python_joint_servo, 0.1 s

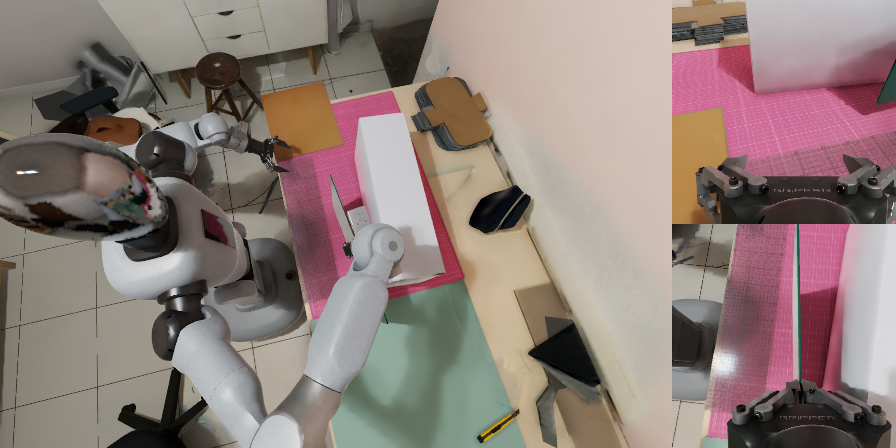R joints -118 -50 92 102 53 -41 -67, 425 -95 331, 1 26 -97, 100 9 3, 3. L joints 129 -70 -74 -135 -28 31 32, 295 337 124, 76 -24 -60, -28 -96 2, 102. Camera 319 -267 1168, 7 28 -96, 97 -25 0
right.servo_j([-2.052, -0.870, 1.599, 1.775, 0.922, -0.720, -1.162])
right.gripper.move(0.003)
left.servo_j([2.259, -1.229, -1.285, -2.357, -0.492, 0.537, 0.557])
left.gripper.move(0.102)

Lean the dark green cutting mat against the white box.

right.servo_j([-2.010, -0.983, 1.520, 1.727, 1.075, -0.718, -1.075])
right.gripper.move(0.000)
